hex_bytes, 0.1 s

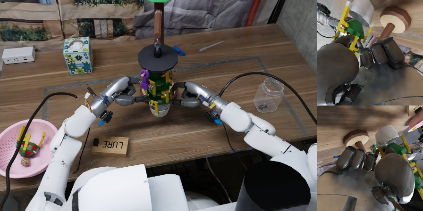R 45 823 692, -79 61 4, -7 -3 -100, 8, tips -70 -145 230, -69 -161 229, -35 -137 137, -14 -139 133, 0 -145 126. L -37 776 671, 88 48 1, 0 -3 100, 8, tips -74 150 211, -73 167 211, -43 145 119, -22 148 117, -5 154 112. Camera 968, 0 78 62, 100 0 0

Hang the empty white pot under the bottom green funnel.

80981D7F988B803860FFF800800800800800800800800800800800800800800800800800800800800800FFF800800800800800800800800800800800800800800800
